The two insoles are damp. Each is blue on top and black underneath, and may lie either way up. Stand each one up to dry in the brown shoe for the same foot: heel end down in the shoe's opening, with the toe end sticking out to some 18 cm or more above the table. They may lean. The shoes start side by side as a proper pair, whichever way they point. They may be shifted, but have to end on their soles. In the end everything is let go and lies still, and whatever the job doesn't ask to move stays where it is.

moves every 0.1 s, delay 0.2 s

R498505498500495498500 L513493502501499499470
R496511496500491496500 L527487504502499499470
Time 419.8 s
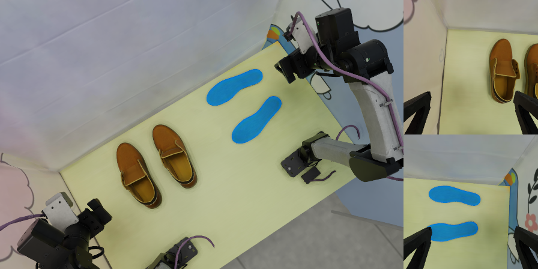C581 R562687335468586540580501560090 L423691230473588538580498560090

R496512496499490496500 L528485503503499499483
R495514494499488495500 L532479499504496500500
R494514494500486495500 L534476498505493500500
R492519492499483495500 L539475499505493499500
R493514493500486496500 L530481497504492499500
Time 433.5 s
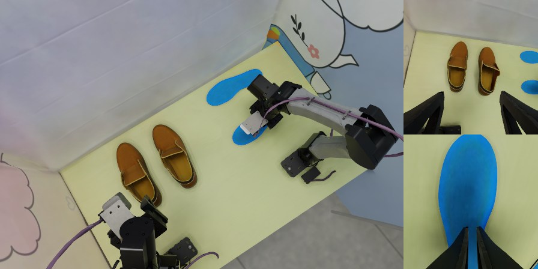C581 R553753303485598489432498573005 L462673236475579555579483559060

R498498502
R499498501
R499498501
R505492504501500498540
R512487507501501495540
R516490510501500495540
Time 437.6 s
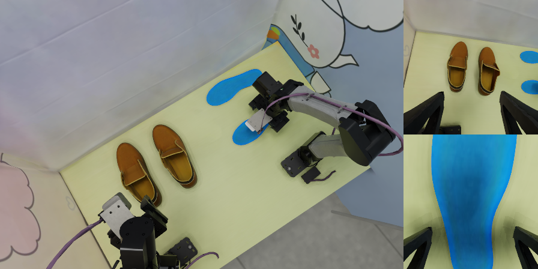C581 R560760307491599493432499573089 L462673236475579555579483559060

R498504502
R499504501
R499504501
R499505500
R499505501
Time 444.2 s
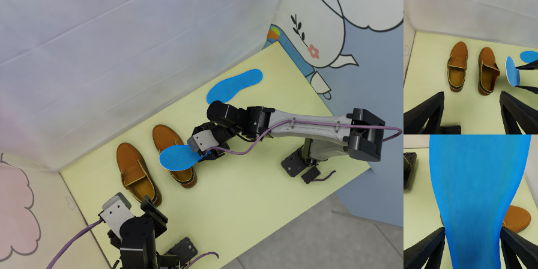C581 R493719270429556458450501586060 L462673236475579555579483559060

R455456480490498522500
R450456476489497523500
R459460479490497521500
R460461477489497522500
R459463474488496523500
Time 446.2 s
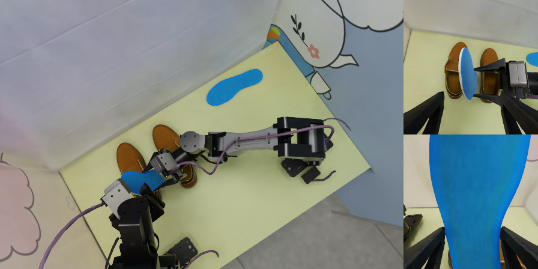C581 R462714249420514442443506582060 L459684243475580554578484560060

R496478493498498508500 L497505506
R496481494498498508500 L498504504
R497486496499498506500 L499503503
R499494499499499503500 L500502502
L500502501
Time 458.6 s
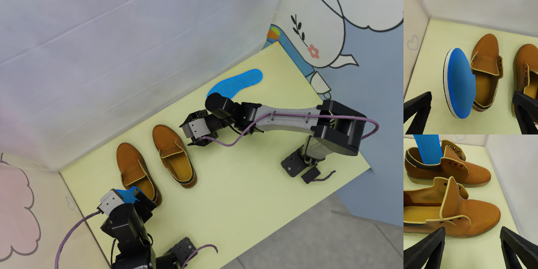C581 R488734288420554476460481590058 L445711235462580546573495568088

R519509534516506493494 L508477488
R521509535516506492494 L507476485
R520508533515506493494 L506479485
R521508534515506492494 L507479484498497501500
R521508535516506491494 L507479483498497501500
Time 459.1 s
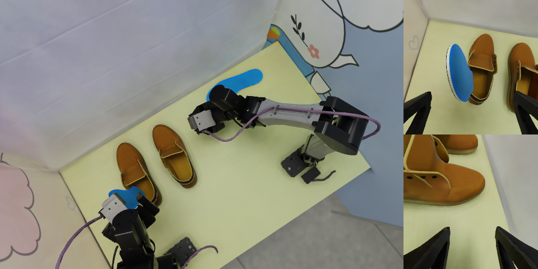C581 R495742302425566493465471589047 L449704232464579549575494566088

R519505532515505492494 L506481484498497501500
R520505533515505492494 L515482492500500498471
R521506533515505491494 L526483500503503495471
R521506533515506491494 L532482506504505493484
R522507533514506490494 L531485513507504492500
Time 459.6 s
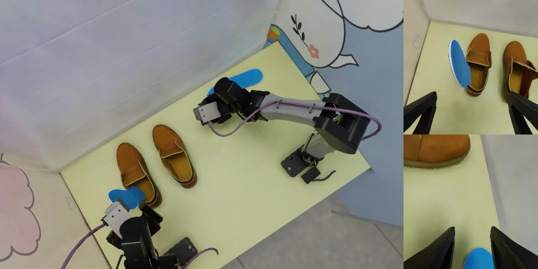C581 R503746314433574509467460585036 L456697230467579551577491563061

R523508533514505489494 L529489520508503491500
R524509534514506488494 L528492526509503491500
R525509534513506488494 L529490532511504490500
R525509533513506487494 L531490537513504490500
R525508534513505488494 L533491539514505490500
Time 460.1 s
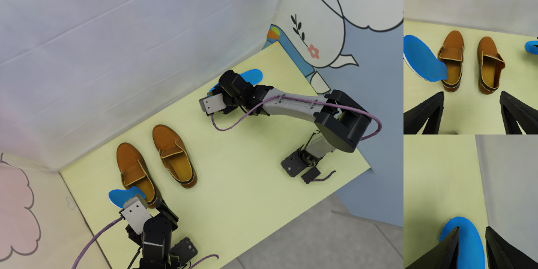C581 R511750326444579527468450580026 L469694237481577561582479553060

R525507534513505487494 L535493539515505490500
R524506534513505487494 L535495538515505491500
R521503532512505488494 L533495536515505491500
R515500526510504491494 L525494530513503493500
R511497525509504493495 L521492526512502494500
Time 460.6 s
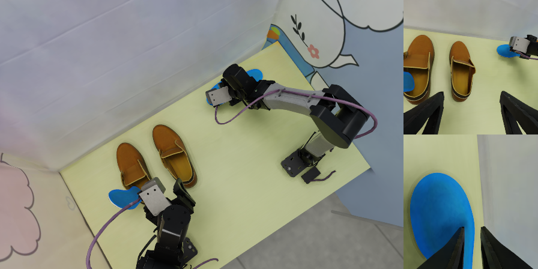C581 R521755338460582540464445576015 L482694249494570572584464542060

R508495523508503495495 L520493522510502495500
R506495522508503496495 L519495519509502496500
R505494520507503497495 L515497516508501497500
R502493518507502498500 L511497514507500497500
R500492516506502499500 L507496512506500498500
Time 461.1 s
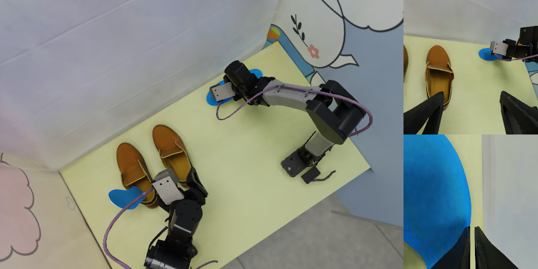C581 R526757344469583547462444573000 L490694256502562578583455533060

R498492516506502499500 L507497511505500498500
R497493517505502500500 L508498510505500499500
R497494517505502500500 L509499509504500499500
R498494516505502500500 L508499509504500499500
R497493513504501501500 L504498508503499499500
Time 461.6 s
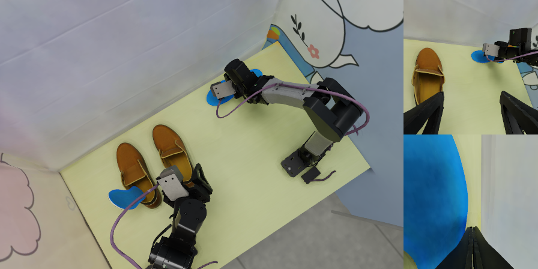C581 R528758347472582550461443572000 L493694258505558581583452529060

R496491511504501501500 L501498506503498500500
R495490510504501502500 L500499505
R495490509503501502500 L500500504
R495491508503501502500 L500499503
R495491508503501502500 L500499503
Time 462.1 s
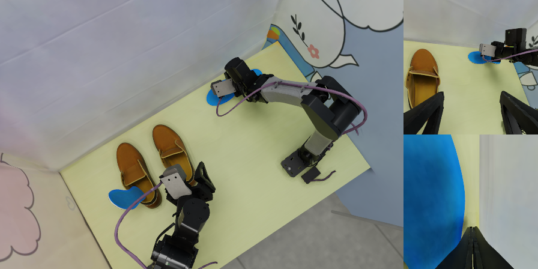C581 R528759348473582551460443572000 L495694259505556582583451528060

R495492508503501502500 L500499503
R495492508503501502500 L499499503
R495492508503501502500 L499499503
R496492507503501502500 L499499503
R496491507503501502500 L499499503
R496492507 L499499503
R496493506 L499499503
R497493506 L500500502
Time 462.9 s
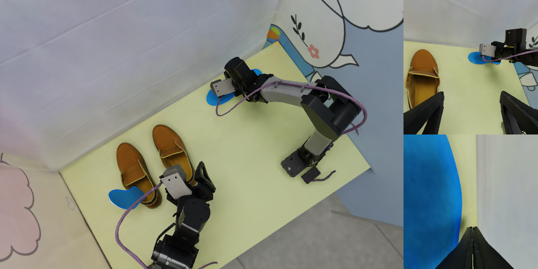C581 R528758349473581551461442571000 L494694260505556583582451528060

R497493505
R497494505
R497494505
R497494505
R497494505
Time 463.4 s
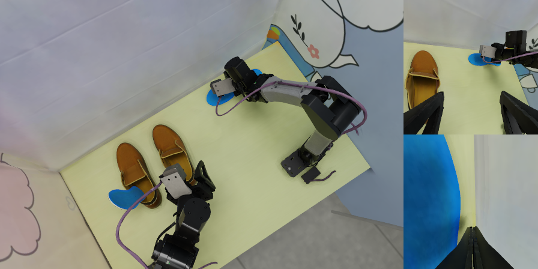C581 R528758349473581552461441571000 L494693260504555583582451529060

R497494505
R498494504
R499496503
R500498502
R500498501
R500498501
R499501501
R499504502
R499504502
R499507502
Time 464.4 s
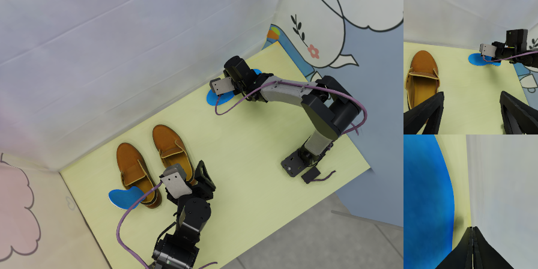C581 R527757350472580553462440570000 L494694260504555583582451529060

R499507502
R500506502
R500507502
R500507502
R500507501
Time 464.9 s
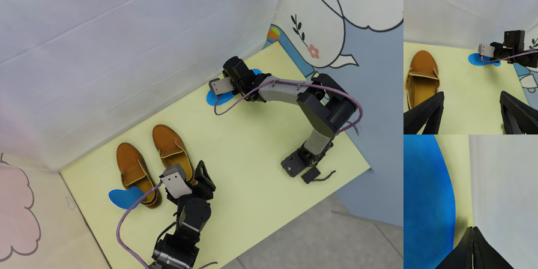C581 R526760351472580553462440570000 L494694260504555583582451529060

R500507500
R501506500
R501506499
R502507498
R502508498
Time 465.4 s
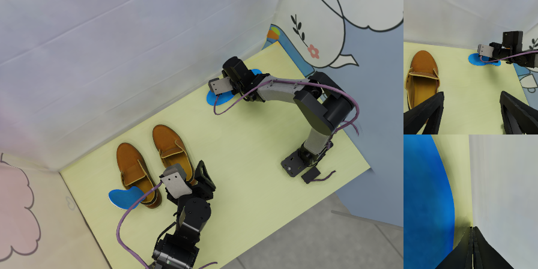C581 R526761352472580554462439570000 L494694260504555583582451529060

R503509497
R503510497
R504510496
R504511496
R505511496
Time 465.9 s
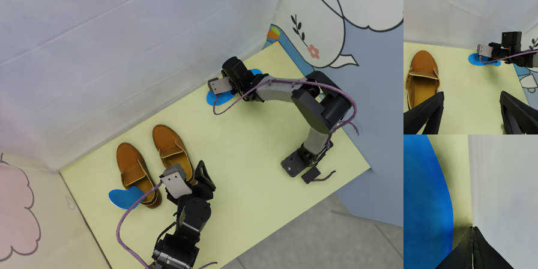C581 R525762353471579554463439570000 L494694260504555583582451529060

R505512495
R505511495
R505512495
R506513494498499498500
R507515494497499497500
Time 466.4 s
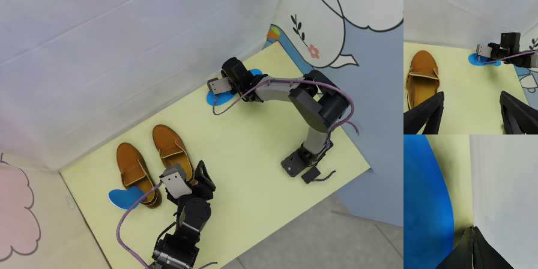C581 R525763353471578555463438569000 L494694260504555583582451529060

R500500500500500500500
R500500500
hold
hold
R501501499
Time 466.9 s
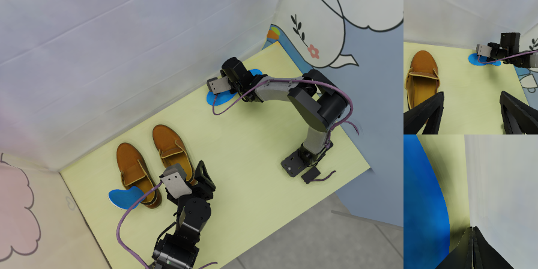C581 R524763354470577556464436568000 L494694260504555583582451529060

R502502498
R502502498
R504502495
R506502491
R509503485
R512505479497500498500
R515505475495500497500
R515506471493500496500
R516506468491500495500
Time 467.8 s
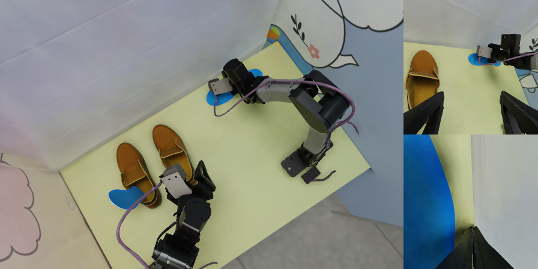C581 R526763352470577556463436568000 L494694260504555583582451529060

R517506467489501495500
R515506473490501495500
R515506474491501496500
R514506475491500496500
R513506474491500496500
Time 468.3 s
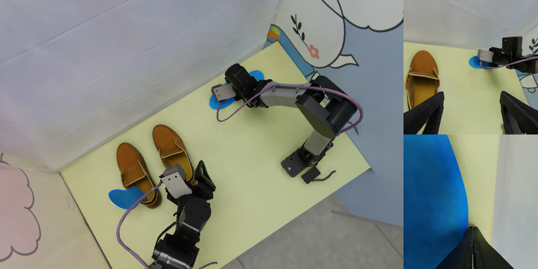C581 R530763346474582552462442572000 L494694260504555583582451529060

R512506476491500496500
R510506477492500497500
R511506477492499497500
R511506476492499497500
R511506475491499497500
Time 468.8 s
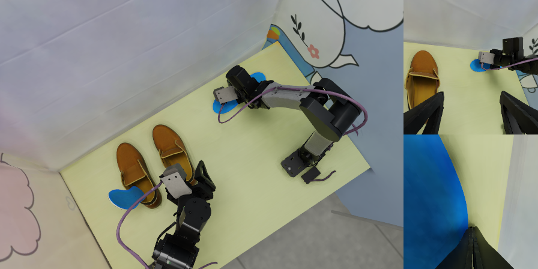C581 R532763342477584548461446575000 L494694260504555583582451529060

R509505478492499497500
R508505480493499498500
R507505483494499498500
R506505484494499499500
R506505484494499499500
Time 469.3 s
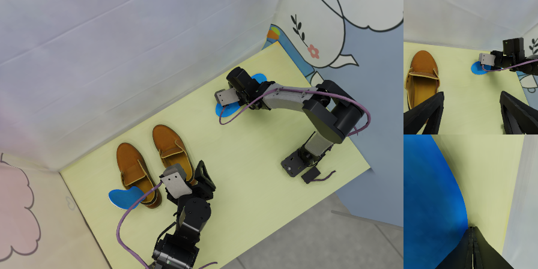C581 R533763340478586546460449576000 L494694260504555583582451529060

R500500500500500500500
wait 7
R504500495498500499500
R508501490497500499500
R508501490497500498500
R511502487496500498500
R512502485495500498500
R514502484495500498500
R512503485495500498500
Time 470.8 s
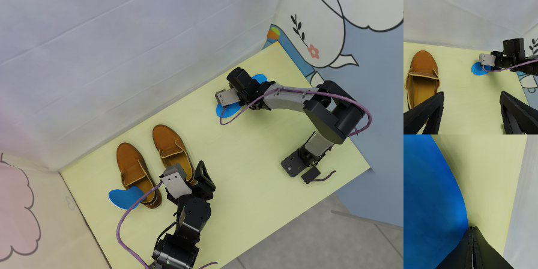C581 R534763339479587545459450576000 L494694260504555583582451529060

R512503485495500498500
R512503485495500498500
R513503484494500497500
R513504484494501497500
R510503487495501498500
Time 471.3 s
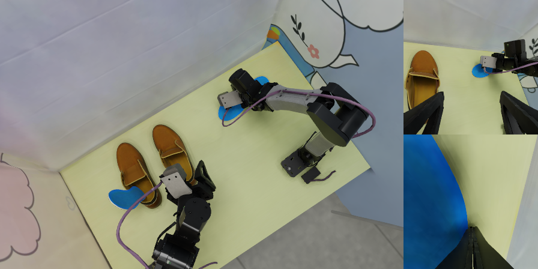C581 R536763336480588543458453577000 L494694260504555583582451529060

R509504488495501499500
R508504489496500499500
R508504489496500499500
R500500500500500500500
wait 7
R501493499497499499500
R502486497494498498500
R506485494487495496540
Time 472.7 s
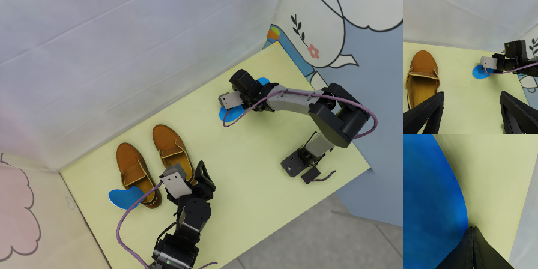C581 R537763336481589542458454578000 L494694260504555583582451529060

R511487489482493494540
R518491484478490492540
R521495477475488491540
R525497473473486490540
R528498471472486490523
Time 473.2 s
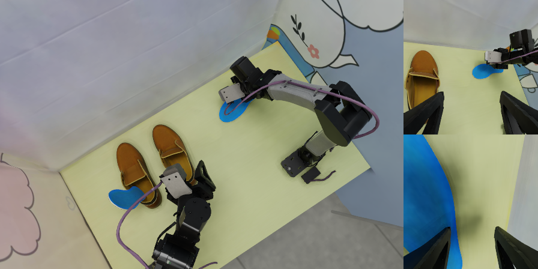C581 R538756338482594528452467581066 L494694260504555583582451529060

R526499471474487490507
R524498472476488491500
R518502473479490493500
R515504476483492494500
R512505479487495496500
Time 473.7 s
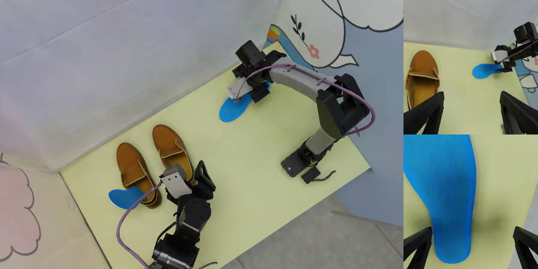C581 R544754335488599504441490580089 L494694260504555583582451529060

R509503482490497497500
R507501486492498498500
R506501488493499499500
R505501489494499499500
R505501489494499498500
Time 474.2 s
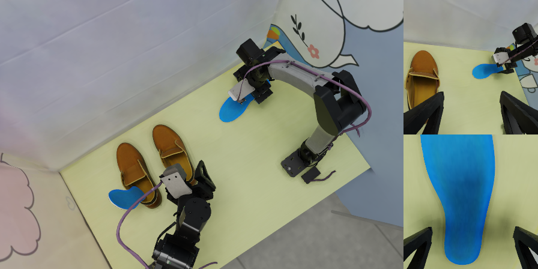C581 R545754333490599497437496578089 L494694260504555583582451529060

R505501488494499498500
R505501488494499498500
R505502488494499498500
R505502488494499498500
R505502489495499499500
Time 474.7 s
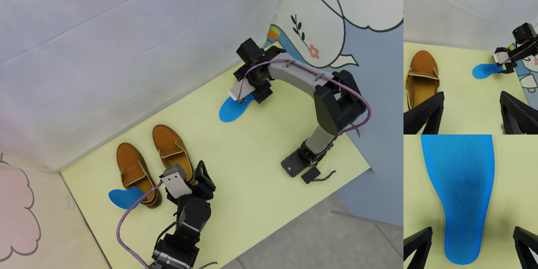C581 R546754333490599496437497578089 L494694260504555583582451529060

R505501489495499499500
R505501489495499499500
R505501489495499499500
R505501489495499499500
R505501488495499499500
R505501489495499498500
R505501491496500498500
R504501492497500499500
R504501494497500499500
R503501494497500499500
R504501494
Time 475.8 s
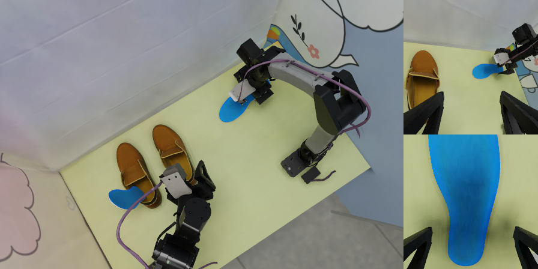C581 R546754331491599494437499577089 L494694260504555583582451529060

R503501494
R503501494
R503501495
R503504494
R503507494
R503508494
R503511494
R503513495
R503512495
R502512495
R502512496
R502512496
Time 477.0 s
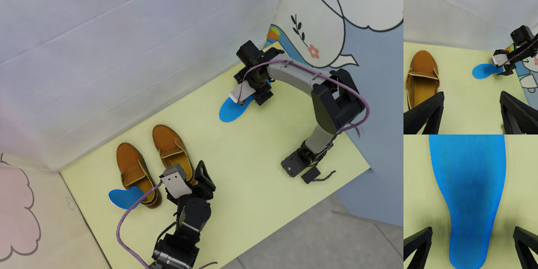C581 R546757331491599493437500577089 L494694260504555583582451529060

R502513496
R502513496
R502511496
R502510496
R501509496
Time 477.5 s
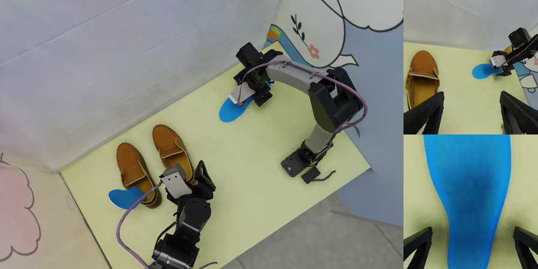C581 R547760331491599493437500577089 L494694260504555583582451529060

R502509496
R502510495
R503510495
R502510495
R502510495
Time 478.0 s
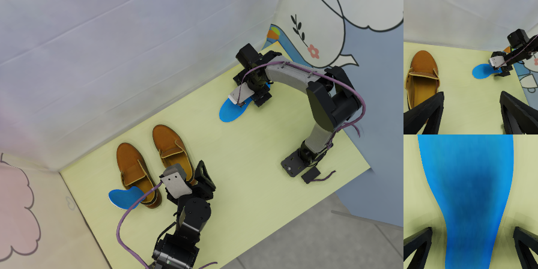C581 R546762331491599493437499577089 L494694260504555583582451529060

R502510495
R503510495
R503509495
R500500500500500500500
hold
